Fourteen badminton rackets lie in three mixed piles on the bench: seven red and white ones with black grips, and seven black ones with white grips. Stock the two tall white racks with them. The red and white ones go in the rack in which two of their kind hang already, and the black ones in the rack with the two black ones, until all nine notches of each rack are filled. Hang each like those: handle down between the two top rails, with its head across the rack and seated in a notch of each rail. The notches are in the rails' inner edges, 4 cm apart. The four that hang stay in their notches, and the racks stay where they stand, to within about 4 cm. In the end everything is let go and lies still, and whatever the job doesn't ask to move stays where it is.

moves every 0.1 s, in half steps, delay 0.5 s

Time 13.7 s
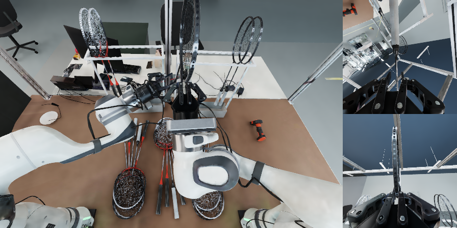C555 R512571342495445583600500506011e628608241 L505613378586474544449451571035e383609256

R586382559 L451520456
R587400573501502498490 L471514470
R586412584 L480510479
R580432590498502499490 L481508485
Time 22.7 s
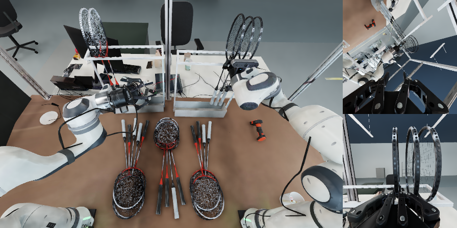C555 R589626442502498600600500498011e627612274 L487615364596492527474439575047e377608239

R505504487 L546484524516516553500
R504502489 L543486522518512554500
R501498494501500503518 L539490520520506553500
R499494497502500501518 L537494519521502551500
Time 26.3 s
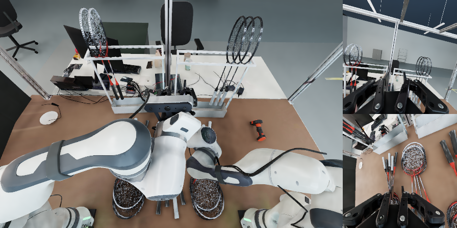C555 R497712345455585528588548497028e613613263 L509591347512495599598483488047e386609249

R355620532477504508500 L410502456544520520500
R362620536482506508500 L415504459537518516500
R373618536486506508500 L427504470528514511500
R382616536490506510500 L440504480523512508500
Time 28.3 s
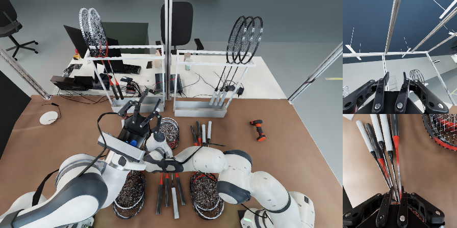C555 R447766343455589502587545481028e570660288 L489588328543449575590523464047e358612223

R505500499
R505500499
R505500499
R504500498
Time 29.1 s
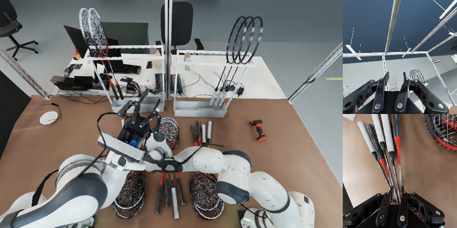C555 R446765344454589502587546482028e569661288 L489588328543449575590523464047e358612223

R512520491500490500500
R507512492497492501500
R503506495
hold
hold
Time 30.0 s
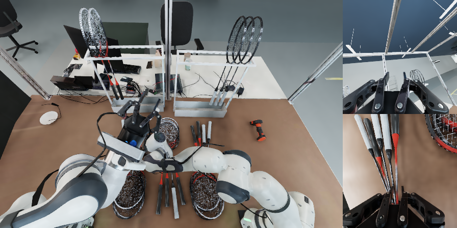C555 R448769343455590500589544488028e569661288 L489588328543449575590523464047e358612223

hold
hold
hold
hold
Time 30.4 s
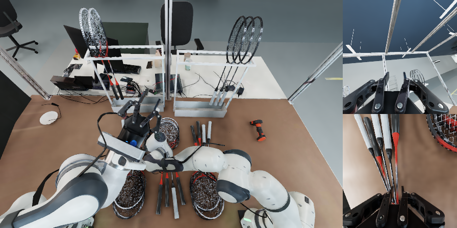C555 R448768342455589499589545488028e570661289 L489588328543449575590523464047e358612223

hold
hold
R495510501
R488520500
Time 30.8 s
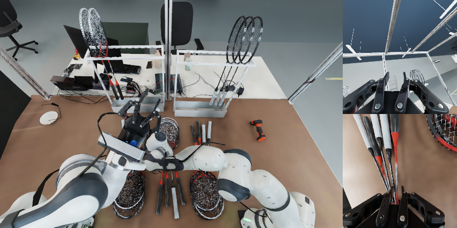C555 R448769342454589498588545487028e570662289 L489588328543449575590523464047e358612223

R483530502
R477534503
R479524504
R481514505
R484504504
R486498504
R489498503504500500472
R491500504504500500472
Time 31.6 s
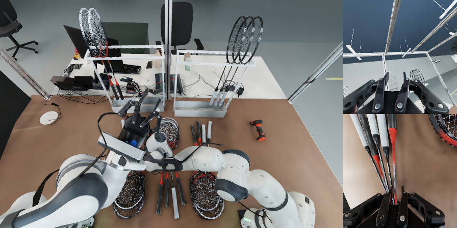C555 R447772342455589497589545487028e569664290 L489588328543449575590523464047e358612223

R492502502503502499475
R495502504503502499486
R500478504501502498493
R501452505501502498493
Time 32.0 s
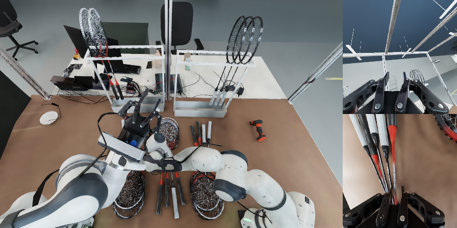C555 R446774342454589498588545487027e569666290 L489588328543449575590523464047e358612223

R505402507500506500493
R511358509497508501493
R530322517488518505493
R550306526482528508493
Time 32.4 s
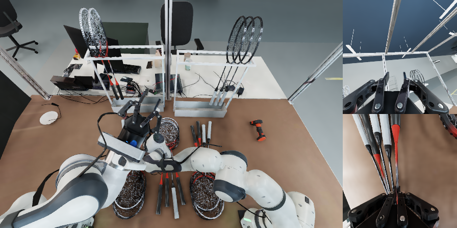C555 R445773342454589498588546488007e568666289 L489588328543449575590523464047e358612223

R576310541474542513493
R594324549467552518493
R605336553460558521493
R607344550458562522493
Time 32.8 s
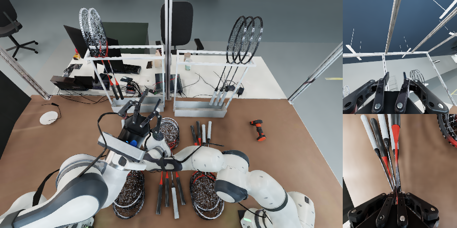C555 R443762344452588500587547487007e570662289 L489588328543449575590523464047e358612223

R605346546456562525493
R601344541456562528493
R594340537457558531493
R590336535458556533493
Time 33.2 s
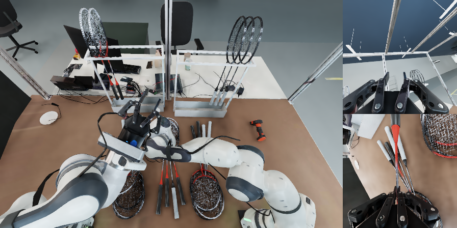C555 R448734354445583502578552465007e578647288 L489588328543449575590523464047e358612223

R583330531458550538493
R578328529459546543493
R572326523461540549493
R567326520461534552493
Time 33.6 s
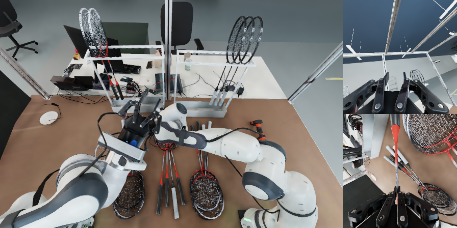C555 R460712367435576506555552434007e589635288 L489588328543449575590523464047e358612223

R559322513463528557493
R554320510465522561493
R547318506472516565493
R544316504476512567493
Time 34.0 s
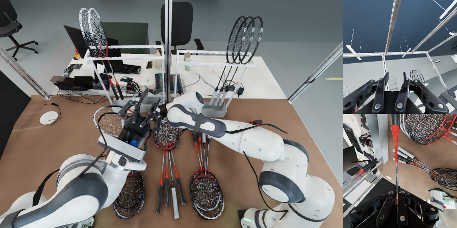C555 R469686377423563512525546415007e599626285 L489588328543449575590523464047e358612223

R539314499483510571493
R536310498487510571493
R536310486501512567493
R534312476508516562493
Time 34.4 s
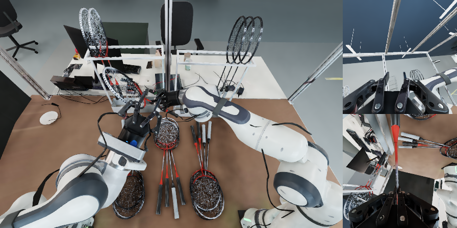C555 R476658383410540515499533405007e607620281 L489588328543449575590523464047e358612223

R538326450526526547493
R541342429540534534493
R541388415548538513493
R541432408549542496493
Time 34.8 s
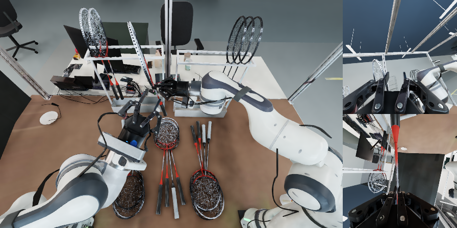C555 R480630385402508518484520403007e613617278 L489588328543449575590523464047e358612223

R536476421539536488493
R531500437530530485493
R528518463516522488493
R526526483507516492493
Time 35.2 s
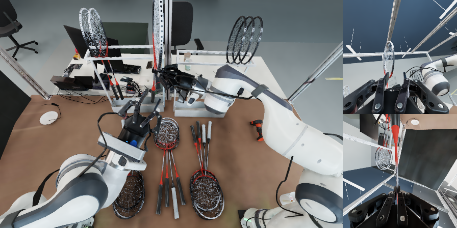C555 R483602379406478526468528409007e616614271 L489588328543449575590523464047e358612223

R522528494500510496493
R518526497498508496493
R517522498498508496493
R518518497498508496493
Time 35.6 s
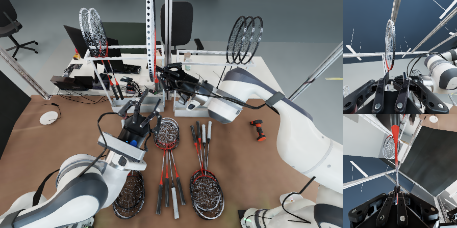C555 R485592368410473534457547423007e619610261 L489588328543449575590523464047e358612223

R518514497497506498493
R515508495
R509502496
R504500498
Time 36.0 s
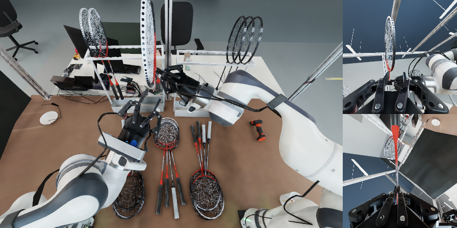C555 R486593367410474536456550425007e620610259 L489588328543449575590523464047e358612223

hold
R496500502
R495500504
R497500505
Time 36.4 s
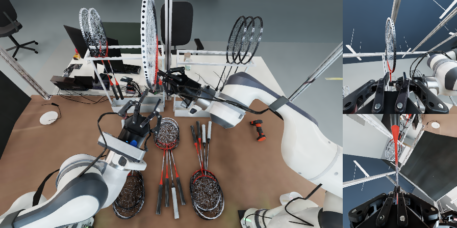C555 R488595367411475538454549426007e621610258 L489588328543449575590523464047e358612223

R495500504
R496500502
R496500502
R496500502
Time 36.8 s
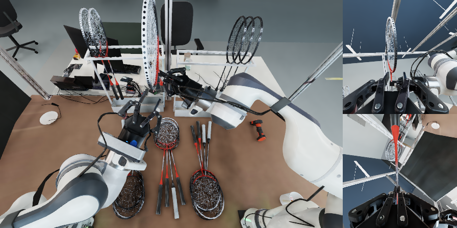C555 R488595366411476539454549426007e622609257 L489588328543449575590523464047e358612223

R496500502
R496498502
R496496502
R498496503
R499494502
R499496502
R499496502
hold
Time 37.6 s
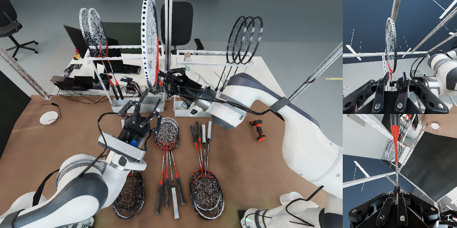C555 R488596366411476539454549426007e622609257 L489588328543449575590523464047e358612223

hold
hold
hold
hold
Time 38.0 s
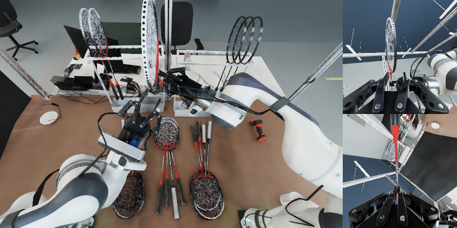C555 R488595367411475539454549426007e621609257 L489588328543449575590523464047e358612223

L501496505500492496500
L502494508501486489500
L503490515501476482500
L507490520501468478500
L511490525500464475500
L513490530500462472500
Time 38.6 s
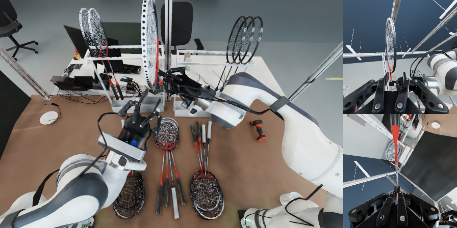C555 R488595367411475539454549426007e621609257 L489588328543449575590523464047e358612223

L513482542500466475500
L512474555500468477500
L510470559500478484500
L509468556500486488500
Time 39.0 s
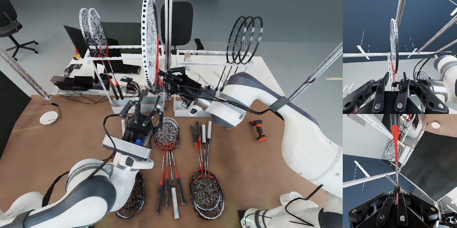C555 R488595367411475539454549426007e621609257 L488586330529446579596515475047e363611225

L507476536500492493500
L503482515500494496500
L503488499501496498460
L500492491503498499460
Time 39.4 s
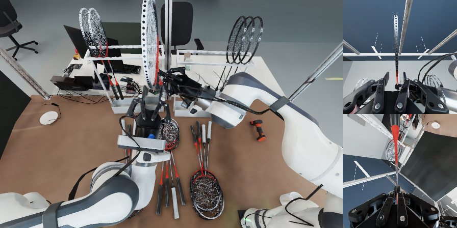C555 R488595367411475539454549426007e621609257 L489584335510443581600504491047e372609233

L500496491503498499460
L500498491503498499467
L500498493503498499476
L499500495501498498486
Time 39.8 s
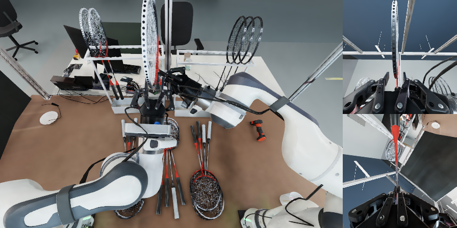C555 R488595367411475539454549426007e621609257 L490581342505444583600500495046e377608238

R504502498501500498527 L500500496501498498490
R506502497501500498527 L500500496500500500490
R528508488500500500526 L492480507500498500490
R547516478500500500516 L481460517
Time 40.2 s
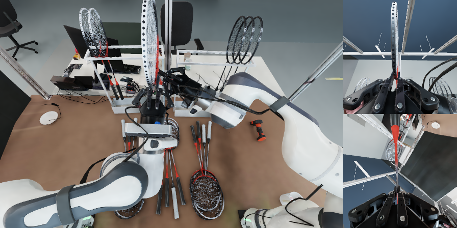C555 R488595367411475539454549426007e621609257 L490580341504443582600500495013e377608239

R583540467503498495506 L464422535500494500490
R615564455503496490500 L451394550500494500490
R620608463506488473500 L441370563500494500490
R615642471509480459500 L435356569499494502490
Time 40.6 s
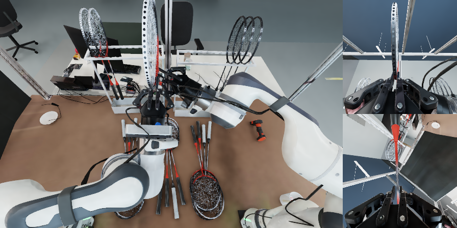C555 R488595367411475539454549426023e622609257 L491580341503443582600500496011e378608239

R590668487513474450500 L432352571499494502490
R568680502514472443500 L433356572499496502490
R552686509515470442500 L433370581496496502490
R543684513516468440500 L432382590
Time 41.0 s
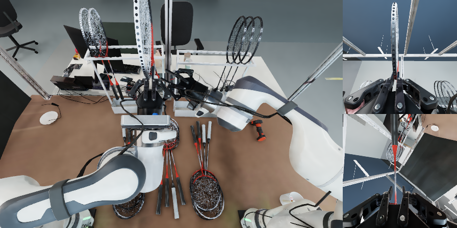C555 R496599365410477537456552427034e625608252 L486571345499442582600499500011e377608240

R538680515517464443500 L434400603496498502490
R537678516518462444500 L435414610
R536666514519462451500 L437432614
R533650514520464456500 L443444612
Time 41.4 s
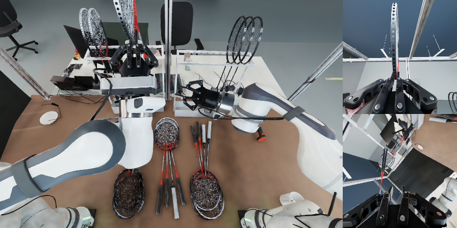C555 R509622365403500526481567428034e630608247 L475550355495442581600499506011e377608242

R525614512519468467500 L455458592496504502490
R518586508516474477500 L467466573
R510546506510482487500 L487476543498506503490
R505520503508488493500 L499482522498506503490
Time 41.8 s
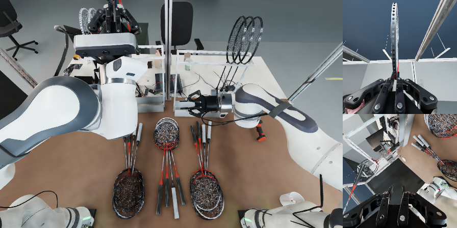C555 R516650367405529510516574435034e628608254 L463535369492442581600498509011e377608246

R504504500505490499500 L504488509499506502490
R503498499504492500500 L503490502499506502490
R504500498504494500500 L503492502499506502490
R504502500504494500500 L503492502499506502490
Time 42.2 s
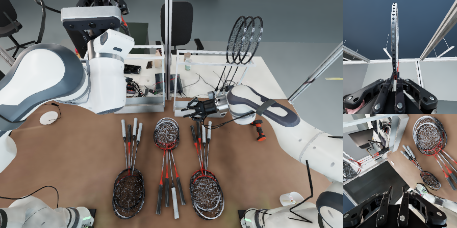C555 R520668369411546501537573443034e626609262 L454530382491443582599498510011e379608253

R504502500 L501494503
L498496503
L498500503
hold
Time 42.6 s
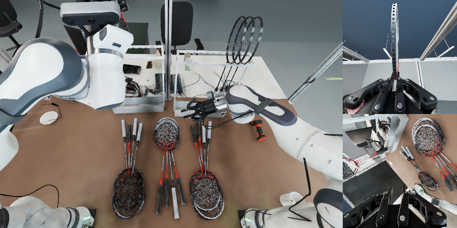C555 R520669369412547499540573445034e626610263 L454529384491443582600499510011e380608254

hold
hold
hold
hold
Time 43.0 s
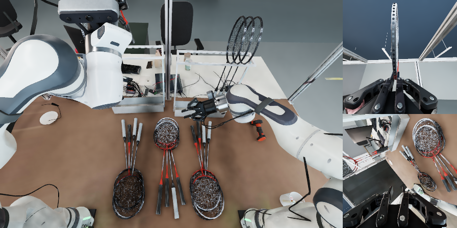C555 R520670369412547498541574447034e626610264 L455528384493444582600499507011e380608254

hold
R505516496501496494486 L493522508
R510534494502492488486 L488544516498500499490
R520562493506484478489 L479574532496502500490
R527584493509480473500 L473594542
R535606490510474467500 L463608553496502500490
R540620491512470463500 L458612557494504499490
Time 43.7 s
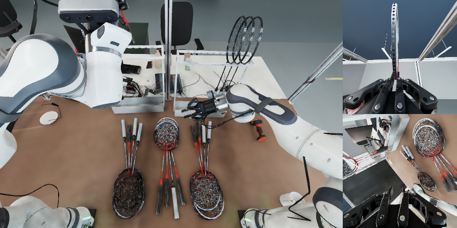C555 R520670369412547498542574448033e626610264 L455528384494444583600499507011e380608255

R547626490512468459500 L451612566492504498490
R549628491511468456500 L446610575489504499490
R552626490510470455500 L442610585488502498490
R553622489510472455500 L443610592487502499490
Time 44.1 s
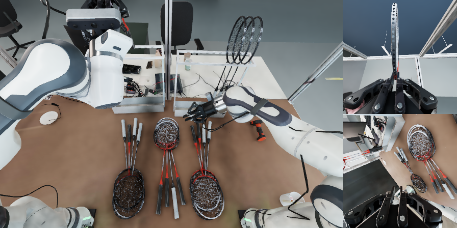C555 R524679367419558492555570454020e625610266 L453538391493447584600499507011e379608255

R553620484510472455500 L446610594485502498490
R553618484512474454500 L448610595485502498490
R552614481517476454500 L448612590483502497490
R552612481522478453500 L449612586481504496490
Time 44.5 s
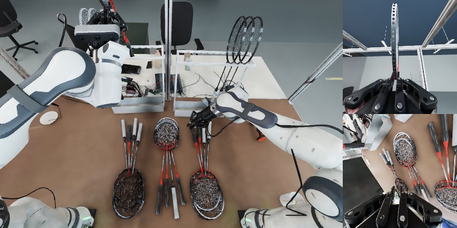C555 R533700365437576484576557468020e623612272 L446554404494452588600499507011e378608257

R550610478526478455500 L449612581479504497490
R547610474529478457500 L448612579479504497490
R540610474527482465500 L450610575477502496490
R534612476524484470500 L451612573475502495490
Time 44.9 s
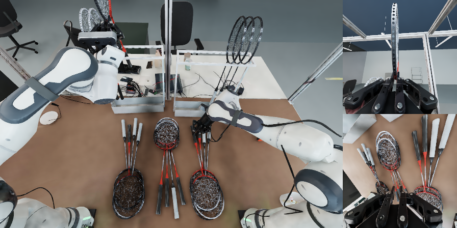C555 R544719363461590479592537485020e621614277 L436572419493462592600499508011e379609262

R524612482518490480500 L458612566473502494490
R515612486517494487500 L464612560473502494490
R505606491513498494500 L471608550475502495490
R499600495510500499500 L478606543476502498490
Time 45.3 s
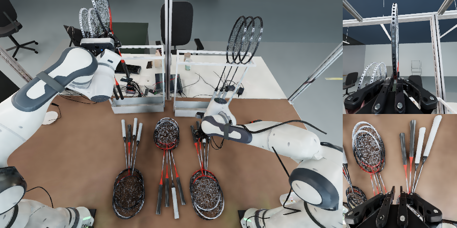C555 R553736360487598485599513502020e618616279 L427590433493474596600500507011e379611269

R492580498509502500500 L485590531479502500490
R491562500508502502500 L490574522484500500490
R488534500508502502500 L498544512490500501490
R487512502508504502500 L501520505
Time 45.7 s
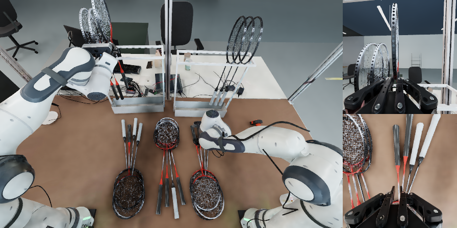C555 R558754357501600492599500510020e615618283 L419609443493488599600498507011e378613275

R487498502508504502500 L503504499
R486494504508504502500 L504496498
R487494502508504502500 L502496497
R487494502508502502500
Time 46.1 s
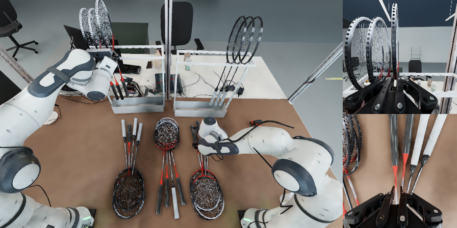C555 R560767356502600492599499511020e612622288 L416623448493499600600498507011e378615279

R491494500505502503500
R495496497
R502496497
R505496496
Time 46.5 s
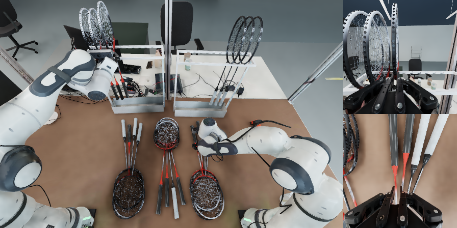C555 R559768356502600493599499511020e611623289 L416624449493500600600499507011e378615280

R505494496
R502494497
R499496497
hold
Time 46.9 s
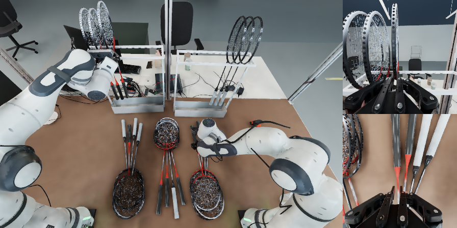C555 R557768356501600495599499510020e610623289 L416624448493500600600499507011e378615280

hold
hold
hold
R496514500 L495508493503500499490
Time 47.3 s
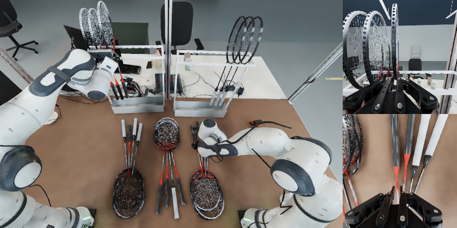C555 R558767356501600496600499510020e611623288 L416624448493500600600499507011e378615280

R494524499 L491516488
R492534498500498500500 L490524485505500499490
R488540500 L488528481505500499490
R490534501 L489528482505498499490
R493526505 L488524484505498499490
R493518508 L491512488506496497490
R495512509 L493504489506498497490
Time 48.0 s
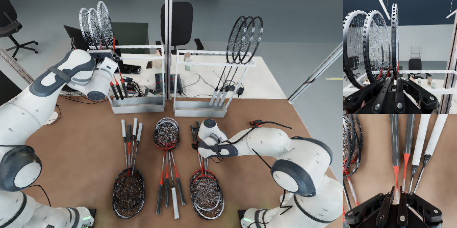C555 R558768356501600496600499510020e611623288 L416625448493500600600499507011e378615280

R495510509 L494502490505498499490
R495510509 L496502491505498499490
R497510510 L496500491505498499490
R497508510 L495500493505498499490
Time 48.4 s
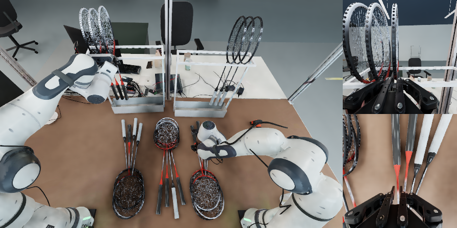C555 R557771355501600495599500511020e610624290 L415630447494500600600500506011e378614279

R498506508 L497500494505498499490
R499502506 L500498493
L502498497
L502496497
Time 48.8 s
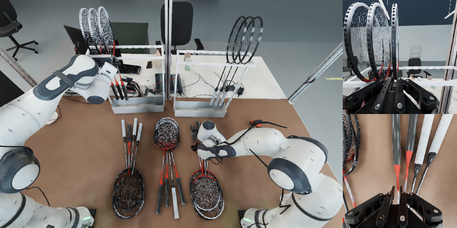C555 R557772355501600496599500511020e609624290 L415630447494500600600499506011e378614279

L503498499
hold
hold
hold
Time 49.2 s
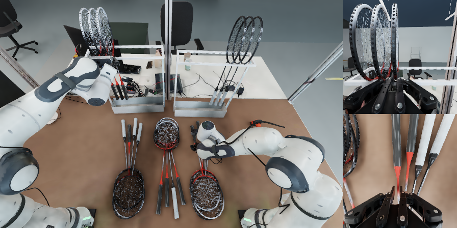C555 R557773356501600496599499511020e609625291 L414630446493497600600499507011e378614278

hold
hold
hold
hold
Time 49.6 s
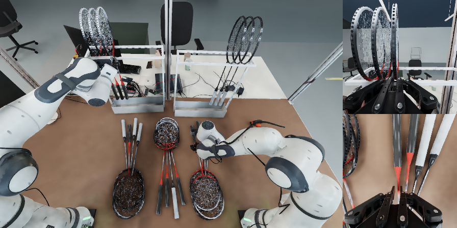C555 R557773356501600496599499511020e609625291 L415630446493497600600498507011e378614278

R501510498 L498500503500500500518
R502522497 L498500503500500500518
R502532497 L499502490500500500518
R499540497 L502502476500500500509
R498532499 L503504451
R497522501 L504504429
R498512503 L504504404
R497506505 L506504384
